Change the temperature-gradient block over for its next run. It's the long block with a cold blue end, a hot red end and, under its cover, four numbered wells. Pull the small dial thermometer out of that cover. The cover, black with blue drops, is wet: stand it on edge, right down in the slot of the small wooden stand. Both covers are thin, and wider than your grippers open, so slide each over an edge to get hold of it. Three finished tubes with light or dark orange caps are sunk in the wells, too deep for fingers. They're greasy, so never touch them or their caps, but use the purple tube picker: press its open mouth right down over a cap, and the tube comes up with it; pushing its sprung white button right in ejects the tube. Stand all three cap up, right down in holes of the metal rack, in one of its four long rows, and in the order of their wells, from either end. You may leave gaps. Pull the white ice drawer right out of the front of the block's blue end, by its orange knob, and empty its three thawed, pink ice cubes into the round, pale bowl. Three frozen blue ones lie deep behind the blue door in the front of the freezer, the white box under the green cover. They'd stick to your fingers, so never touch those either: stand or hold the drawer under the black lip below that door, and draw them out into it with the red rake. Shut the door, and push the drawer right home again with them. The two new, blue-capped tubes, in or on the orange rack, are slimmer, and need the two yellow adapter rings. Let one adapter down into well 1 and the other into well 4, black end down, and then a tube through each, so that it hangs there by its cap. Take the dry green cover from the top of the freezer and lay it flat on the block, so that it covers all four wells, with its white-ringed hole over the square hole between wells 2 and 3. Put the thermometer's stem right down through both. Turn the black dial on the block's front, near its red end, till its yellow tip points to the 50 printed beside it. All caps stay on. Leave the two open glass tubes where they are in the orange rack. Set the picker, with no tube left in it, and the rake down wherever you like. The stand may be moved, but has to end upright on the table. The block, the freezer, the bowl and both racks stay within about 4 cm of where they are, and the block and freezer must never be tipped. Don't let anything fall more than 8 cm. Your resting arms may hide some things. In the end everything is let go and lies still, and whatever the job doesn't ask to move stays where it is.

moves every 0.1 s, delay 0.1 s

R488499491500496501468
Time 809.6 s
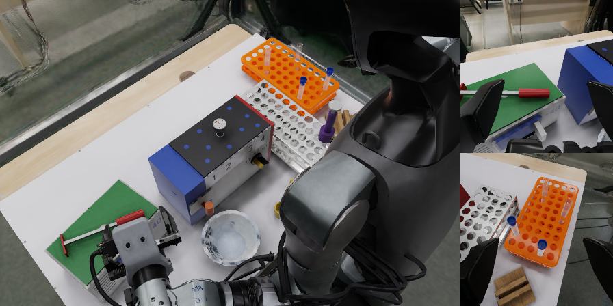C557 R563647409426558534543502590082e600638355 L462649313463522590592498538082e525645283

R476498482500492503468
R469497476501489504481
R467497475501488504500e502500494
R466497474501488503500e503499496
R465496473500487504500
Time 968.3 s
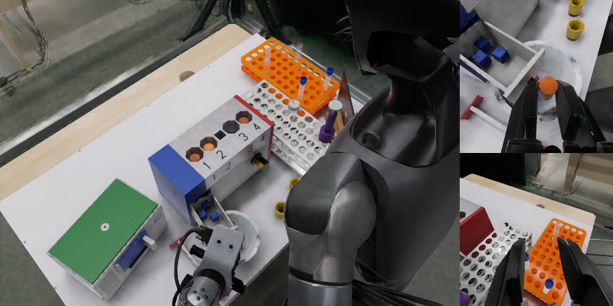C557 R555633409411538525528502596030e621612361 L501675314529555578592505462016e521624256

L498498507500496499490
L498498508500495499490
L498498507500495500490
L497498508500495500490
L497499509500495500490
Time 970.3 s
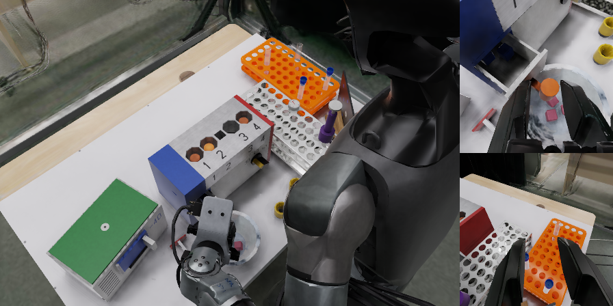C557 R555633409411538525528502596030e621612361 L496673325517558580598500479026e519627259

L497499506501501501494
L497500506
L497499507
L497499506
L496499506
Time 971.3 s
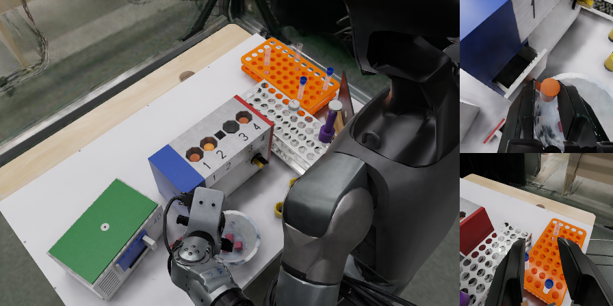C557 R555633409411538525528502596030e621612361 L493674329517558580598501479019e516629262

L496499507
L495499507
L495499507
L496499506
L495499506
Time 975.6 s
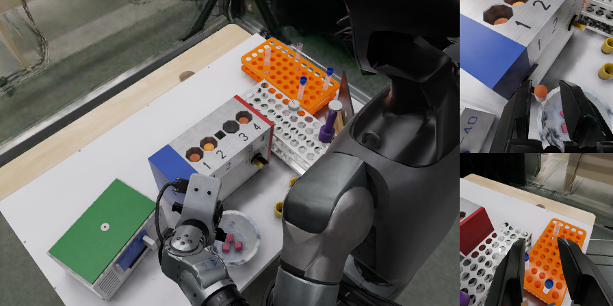C557 R555633409411538525528502596030e621612361 L493663331520555581597504474026e514626259

L542498517503508493500
L542499518503509494500
L542500517503509494500
L542500518502509494523
L543500518502509494523
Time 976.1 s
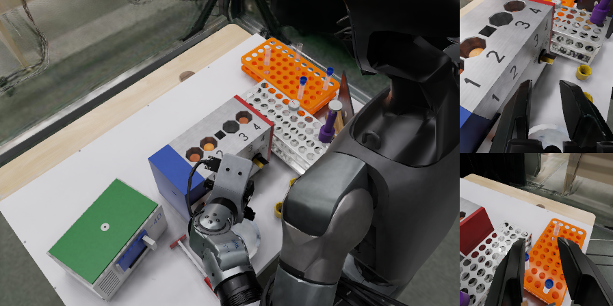C557 R555633409411538525528502596030e621612361 L507659341531545583593502464031e514630262

L542500518502509494513
L543500518502509494500
L543500518501509494500
L543500517501509494500
L544501516501509494500
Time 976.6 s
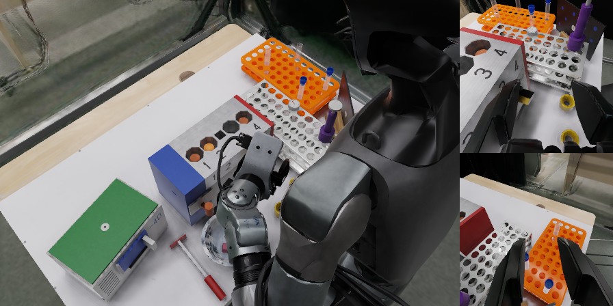C557 R555633409411538525528502596030e621612361 L521657352542537583589501455050e514636269

L544501517501509495500
L541501516501508496500
L531504508499506496500
L527505505498506497500
L525503505499506497500
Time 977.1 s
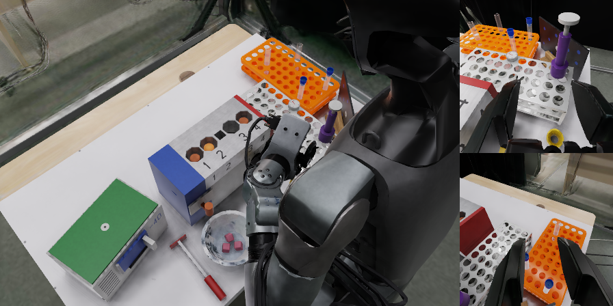C557 R555633409411538525528502596030e621612361 L534655360549531581585501448050e516642278

L525502506500505497500
L523503503499505497500
L521503502499505497500
L518502501498505497500
L517503500498504498500
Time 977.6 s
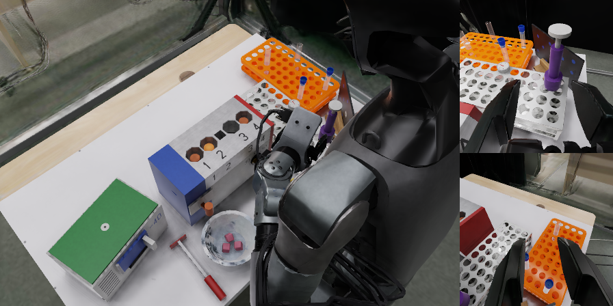C557 R555633409411538525528502596030e621612361 L540654364552529580584501445050e517644282

L517503500498504498500
L517503500499504498500
L516502500499504497500
L514502498499504498500
L512501497499503498500
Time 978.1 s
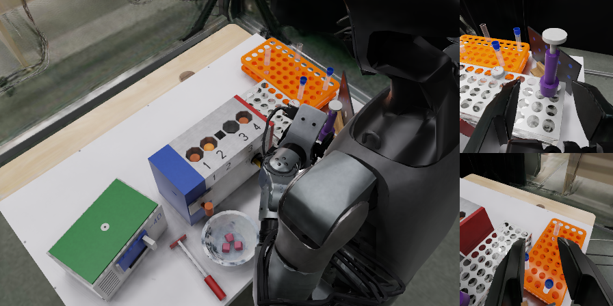C557 R555633409411538525528502596030e621612361 L542655366553528580583501444050e518644284

L510502497498503498500
L510501497498503498500
L510501496498503498500
L510502496498503498500
L510501496499504498500
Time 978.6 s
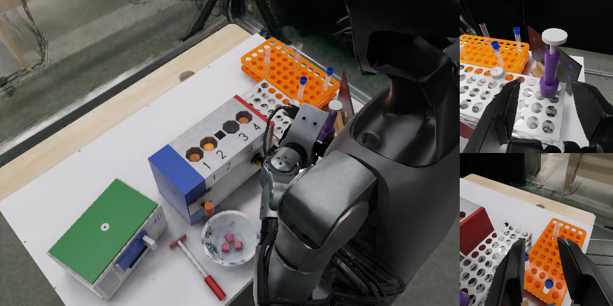C557 R555633409411538525528502596030e621612361 L543655366553529580583501445050e518645284

L510501496499504498500
L510501496499504498500
L510502496498503498500
L510502496498503498500
L508502496498503498500
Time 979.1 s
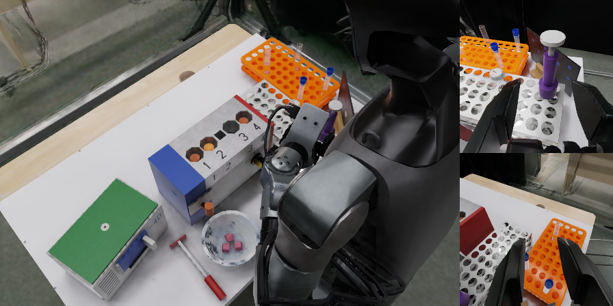C557 R555633409411538525528502596030e621612361 L543654366554528580583501444050e518645284

L507501497499502498500
L507501497499502498500
L506501497
L506501497
L506501497499502498500
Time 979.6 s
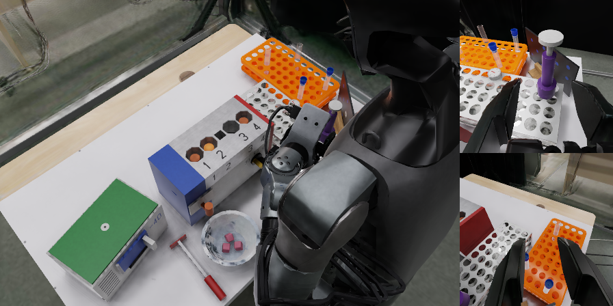C557 R555633409411538525528502596030e621612361 L544654366554528579582501443050e518645284

L507501497499502498500
L507502497498502498500
L507502497498502498500
L507502497498502498500
L507501497499502498500
L507501497499502498500
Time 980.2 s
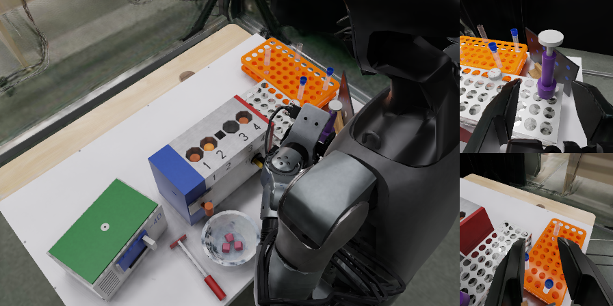C557 R555633409411538525528502596030e621612361 L544655366554528579582501443050e518645284

L507501497499502498500
L507502497498502498500
L506502497498502498500
L505502497
L505501498
L504501498
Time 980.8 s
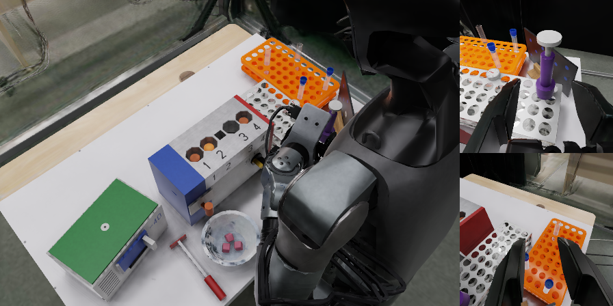C557 R555633409411538525528502596030e621612361 L544655366555528579582500443050e518645284

L504501498
L504501498
L504501498
L504501498
L504501498
L504501498
L504501498
L504501498
L504501498
L505501498
L504500498
L503500499
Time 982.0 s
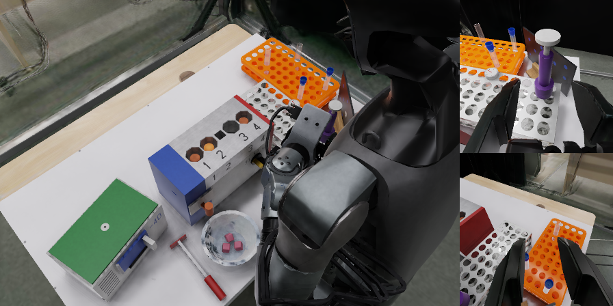C557 R555633409411538525528502596030e621612361 L544655365555528579582500443050e518645284

hold
hold
hold
hold
hold
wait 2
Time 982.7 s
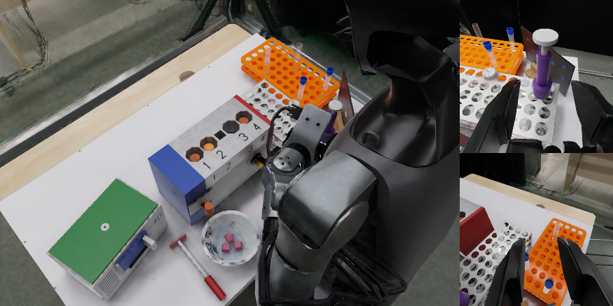C557 R555633409411538525528502596030e621612361 L545655365556528578582499442050e519645285

hold
L505504507
L509507513
L509510514
L507510512
L506508511
L505507510
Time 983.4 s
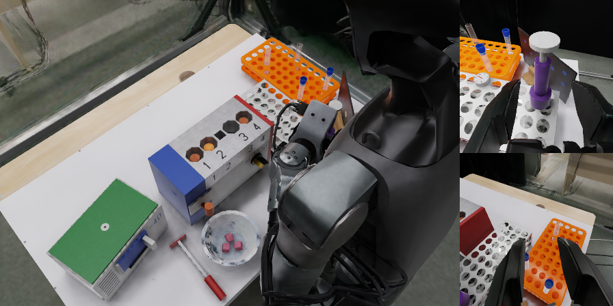C557 R555633409411538525528502596030e621612361 L549657370556528578581498442050e521646289

L504506508
L504505507
L504503507
L504503508
L503503507
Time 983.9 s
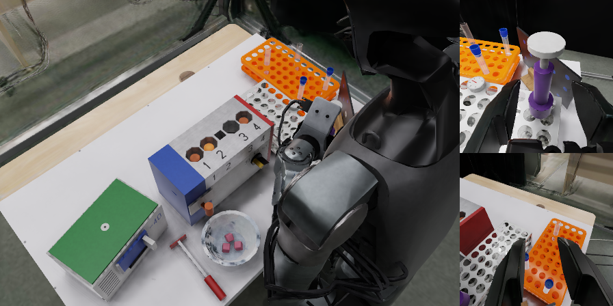C557 R555633409411538525528502596030e621612361 L551659373556528578581498442050e522647292

L501502505
L500502503
L499500502
L499500502
hold
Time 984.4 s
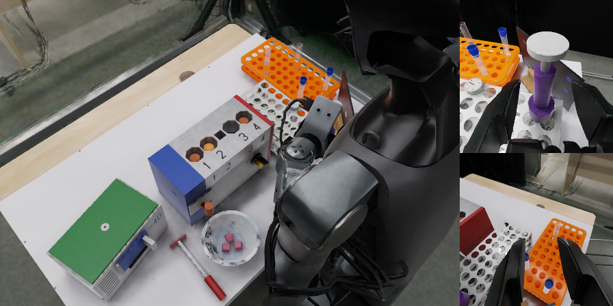C557 R555633409411538525528502596030e621612361 L552660374556528578581498442050e522647293

L499499502
hold
hold
hold
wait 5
L500500500500500500460
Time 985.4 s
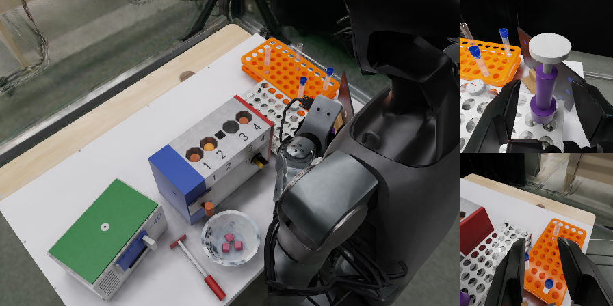C557 R555633409411538525528502596030e621612361 L552660375556528578581498442050e522647294

L500500500500500500460
L500500500500500500464
L500500500500500500483
L500500500500500500484
L500500500500500500484
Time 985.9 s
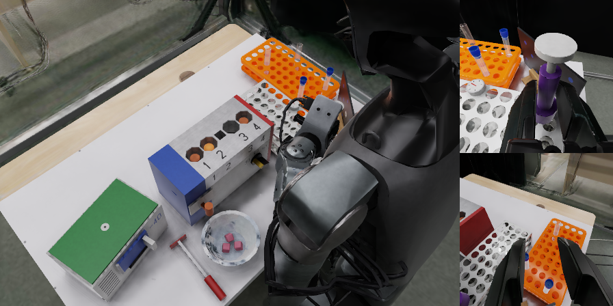C557 R555633409411538525528502596030e621612361 L552660375556528578581499442017e522647294

R488498491500494499470 L500490500
R476496481500488499470 L499479499
R469496475499485499484 L498472499
R469497473498485499500 L486476494500502500490
R469498473498485499500 L473482489498504499490
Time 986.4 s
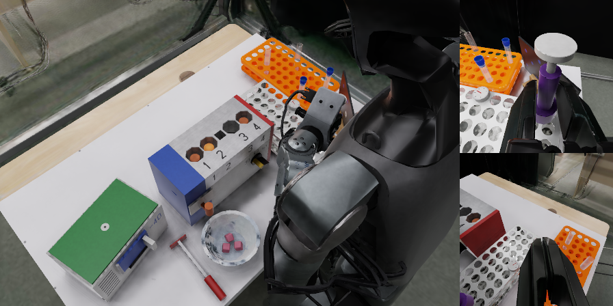C557 R548632404409539514515500599000e619612365 L551654374556529578581499442017e521647295

R469498473499484498500 L464483485497505498490
R479500481499490499500 L476486490498504497490
R481501482498490498500 L475487490498501498490
R477500480498489498500 L471486488
R471497476499485498500 L463484486498500499490
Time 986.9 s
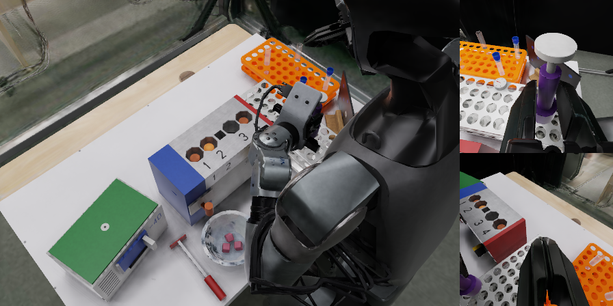C557 R537630395408540496496500600000e615611371 L539649369560531574578497438017e514645293

R480501481498490498500e486505513 L473486490
R492504489498495498500e493505505 L472486490499498499490
R499504495 L468487488499496500490
R500501498 L461485487499494501490
L471488490500495500490
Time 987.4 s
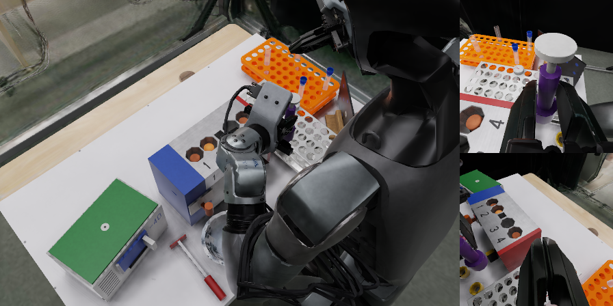C557 R531629389410541485485502599000e611612376 L526643364558533575580496440017e508643290

L470489491500494500490
L466489489499493501490
L459488488499491502490
L470490491500493501490
L469491492500493501490
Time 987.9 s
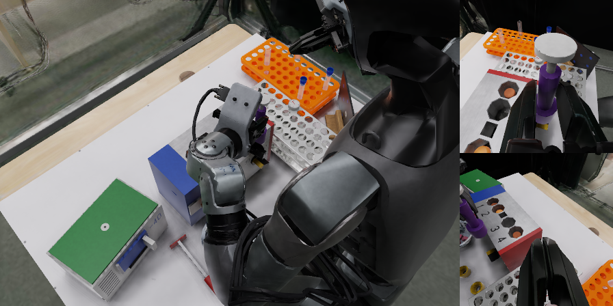C557 R531630389410541485485502599000e611612376 L512639360550535579585497448017e504640287

L463493491499492501490
L455493490498490502490
L466493493500492501490
L468494495501494501490
L468495495501495501490
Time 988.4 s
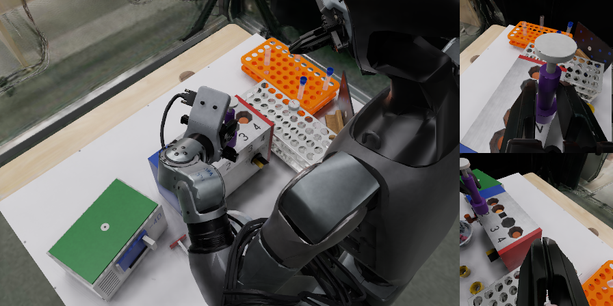C557 R531629389410541485485502599000e611612376 L499637356540538583590498457017e501637284

L466496495500495502490
L470495495500495502490
L474496496500496502490
L481496497500497501490
L486500498
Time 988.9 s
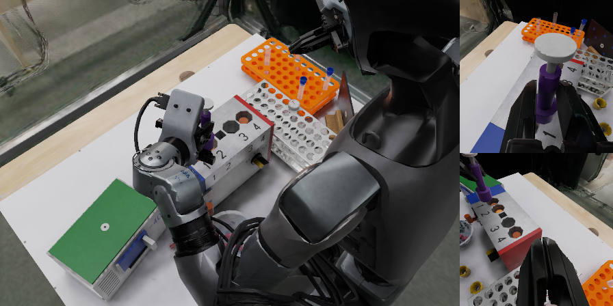C557 R531629389410541485485502599000e611612376 L489637355536539585592498461017e499635283

L489503499499498502490
L490505499499498503490
L491506499498499502490
L491506499
L491507499498498502490
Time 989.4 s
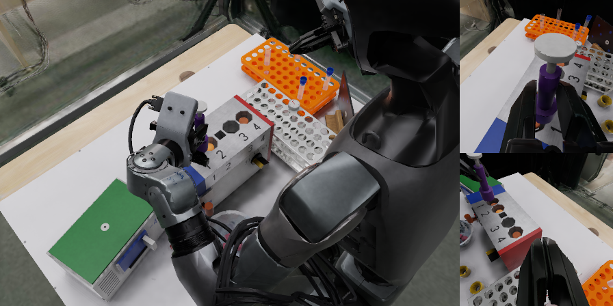C557 R531629389410542485484502599000e611612376 L486639355535540584592498462017e498635283

L492504499499498502490
L494502499
L494499499
L495499499
L494498499
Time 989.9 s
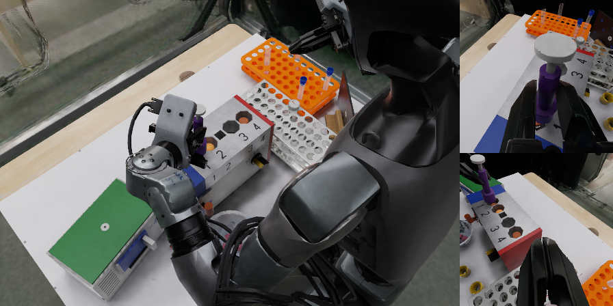C557 R531629389410542485484502599000e611612376 L486641355535542584592498462017e498635284

L494498499
L494498498
L495498499
L495497499
L495497499
L495498498
L495497498
L495497499
L495497499
L495497499
L495497499
L495497499
L495497499
L496498499
L497498499
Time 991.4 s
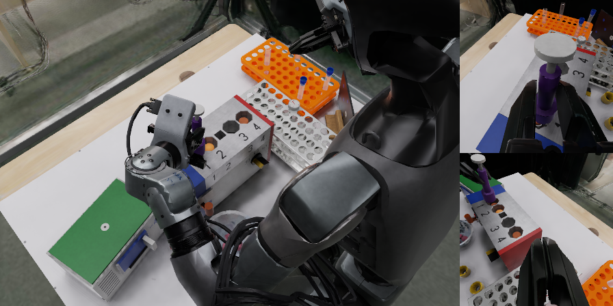C557 R531629389410542485484502599000e611612376 L485641355534542584593499463017e498635283

L498499499
L498499499
hold
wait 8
L499505500500500499490
L497509500501500498490
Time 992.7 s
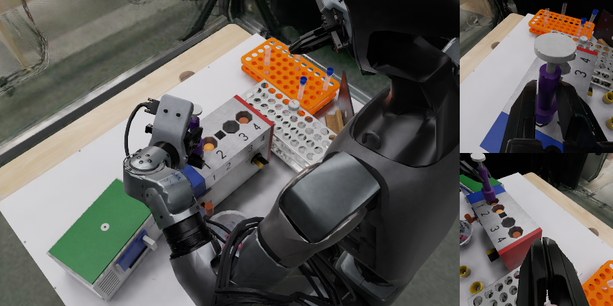C557 R531629389410542485484502599000e611612376 L484641355533542585593499464017e498634283

L498508500
L500505500
L502503500
L503505500
L503508500
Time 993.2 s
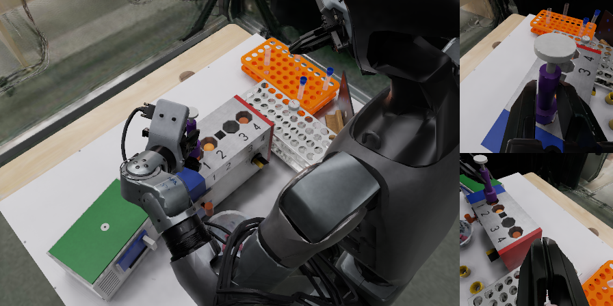C557 R531629389410542485484502599000e611612376 L483643354533540585593499464017e499635283

L503507501
L502507501501501499490
L502507501503501498490
L502507499506501497490
L500507496508500496490
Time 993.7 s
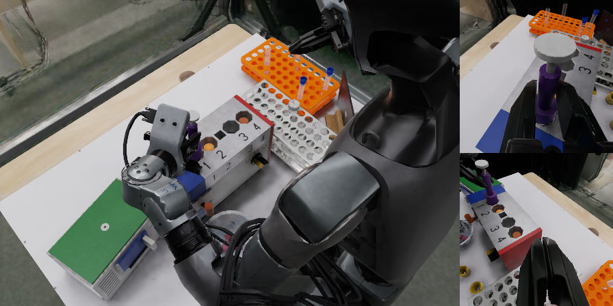C557 R531629389410542485484502599000e611612376 L483645355535538586593498463017e500636283

L499503497507500497490
L499500499504500499490
L501500500
L501499500
hold
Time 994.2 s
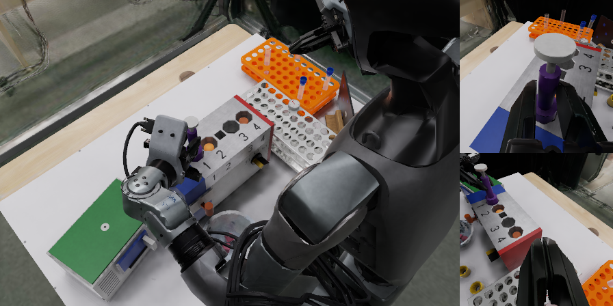C557 R531629389410542485484502599000e611612376 L483647354536532588593498463017e502638283

L501505499502500499490
L500509499
L500509499
L501509499
L502510500
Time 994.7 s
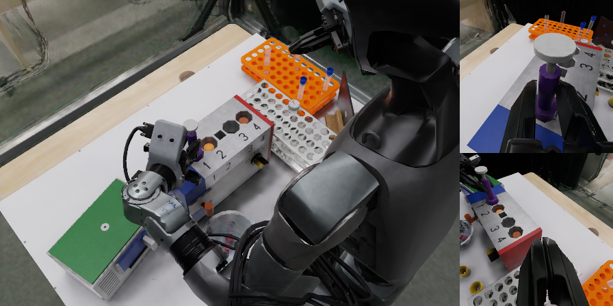C557 R531629389410542485484502599000e611612376 L483649353536529589593498463017e503638283

L502511500
L502512499
L502512499498500499490
L502511499
L502508499
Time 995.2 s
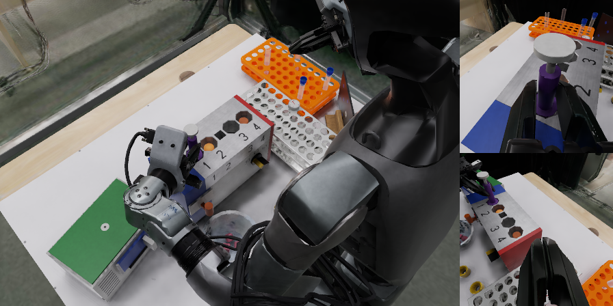C557 R531629389410542485484502599000e611612376 L483652353536529589593498463017e504639283

L501505500
L501504500
L502503500
L502503500
L502503500
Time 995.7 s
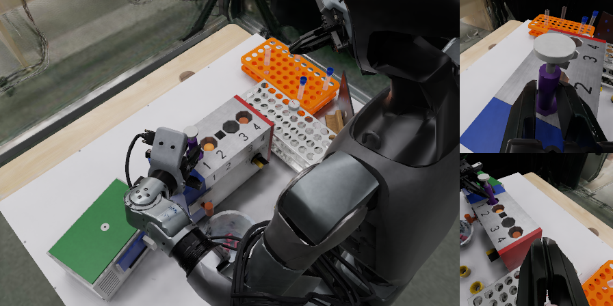C557 R531629389410542485484502599000e611612376 L483653353536529589593497463017e504639283

L502503500
L502503500
L502503500
L502502500
L502503500
L502502500
L502502500
L502503500
L502502500
L502503500
L502502500
L502502500
L502502500
L502503500
L502502500
L502502500
L502502500
L502502500
L502502500
L501493500500500500490
L501483501
L501471501
L501464500
L501460500503501499490
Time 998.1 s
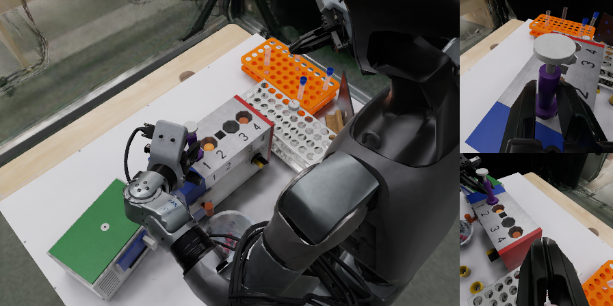C557 R531629389410542485484502599000e611612376 L483648353535532588593497464017e503638283

L501460501503501499490
L501460501503501499490
L502461501
L502461500
L502462500
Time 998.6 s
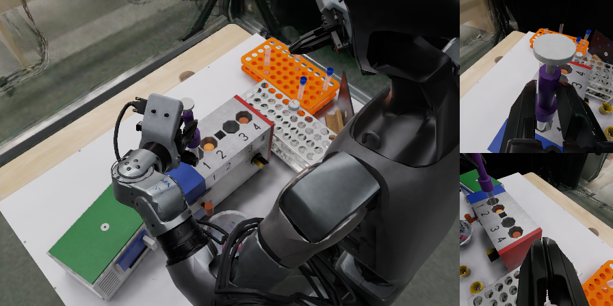C557 R531629389410542485484502599000e611612376 L482633353535531588593498464017e497633283

L502460500
L502458500
L502459502
L503462505502499498490
L507479518503498499490
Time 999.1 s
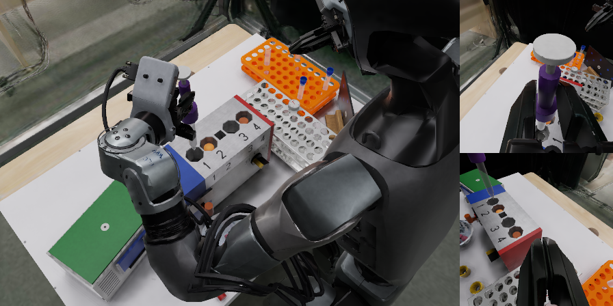C557 R531629389410542485484502599000e611612376 L483615354535530589593499464017e490627287

L510495530505497500490
L513506538505497500490
L511507540504497502490
L510506540504497503490
L511506540504498503490
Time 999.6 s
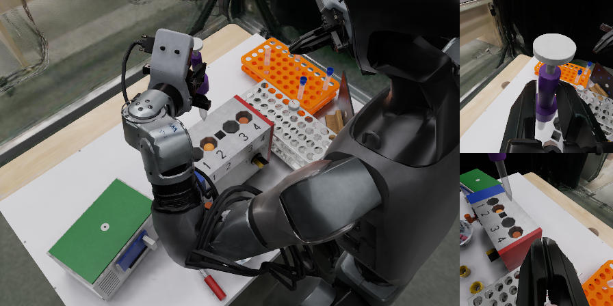C557 R531629389410542485484502599000e611612376 L487614368531524592595501468017e489629298

L513508540503499502490
L514508539502499502490
L515508539
L518509538
L519510536499500501490
